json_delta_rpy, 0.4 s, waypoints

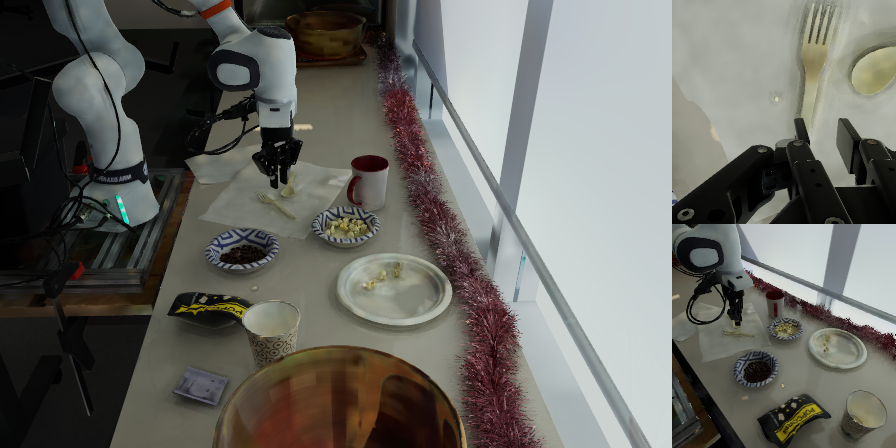R 367 -29 77, -2 2 -100, 70 71 0, 26. Camera 463 -1282 738, 2 85 -53, 100 -3 0

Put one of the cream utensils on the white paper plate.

{"arm": {"position": {"x": -12.0, "y": 6.3, "z": -13.3}, "rotation": {"roll": -1.3, "pitch": -1.1, "yaw": -4.6}}}
